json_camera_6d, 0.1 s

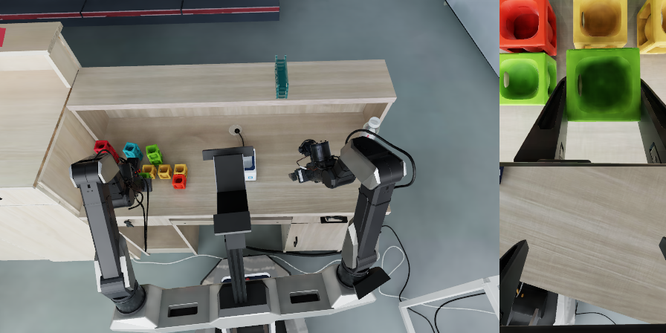R 196 15 1102, -21 -4 98, 95 -26 19, 106. L -410 56 1194, 1 -18 98, 100 -2 -2, 44. Camera 1108, -2 -50 -87
{"right": {"position": [0.196, 0.015, 1.102], "rotation": [-0.242, -0.966, -0.093, 0.947, -0.256, 0.194], "gripper": 0.106}, "left": {"position": [-0.410, 0.056, 1.194], "rotation": [-0.021, -0.984, -0.178, 1.000, -0.018, -0.018], "gripper": 0.044}}

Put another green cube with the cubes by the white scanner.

{"right": {"position": [0.196, 0.015, 1.102], "rotation": [-0.242, -0.966, -0.093, 0.947, -0.256, 0.194], "gripper": 0.106}, "left": {"position": [-0.409, 0.061, 1.208], "rotation": [-0.019, -0.983, -0.181, 1.000, -0.016, -0.019], "gripper": 0.030}}
